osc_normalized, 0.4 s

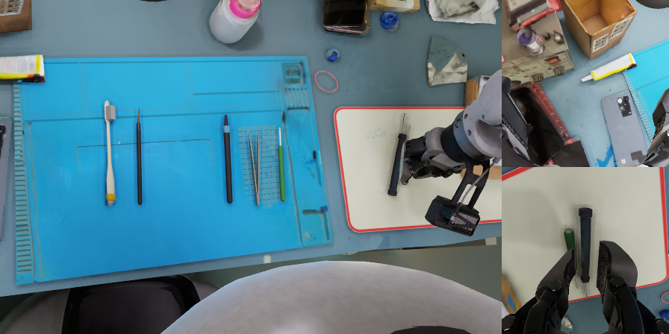R 264 -359 56, -17 5 -98, 30 95 0, 21. L 356 336 219, 78 -24 -58, -29 -96 -1, 121. Camera 141 191 852, 15 -33 -93, -6 -94 33

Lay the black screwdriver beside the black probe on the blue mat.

[0.000, -0.011, -0.190, 0.000, -0.004, -0.002, 0.64, 0.000, 0.000, 0.000, 0.000, 0.000, 0.000, -1.00]
